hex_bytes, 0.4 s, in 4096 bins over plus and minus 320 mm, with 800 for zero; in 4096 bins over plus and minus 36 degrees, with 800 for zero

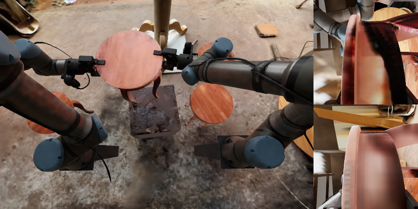R -8 608 423, -98 1 19, 1 100 0, 74. L -233 609 370, 100 1 0, -1 100 0, 74. Camera 1428, 0 96 29, 100 0 0

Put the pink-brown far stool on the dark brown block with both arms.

7A28007938008008009C586C8028588028158109C5
